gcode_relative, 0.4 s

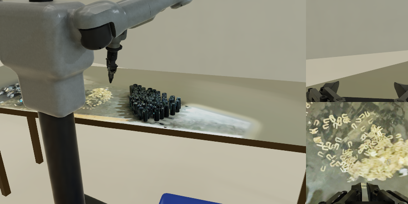R 390 38 90, 8 21 -98, 68 71 20, 12. L 413 345 227, 93 -23 -27, -25 -97 -1, 89. Camera -691 -798 569, 80 44 -40, 48 -88 0

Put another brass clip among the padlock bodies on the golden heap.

T1 G91 G1 X20.9 Y47.3 Z-49.8 A1.7 B-0.1 C-2.1 S0.0
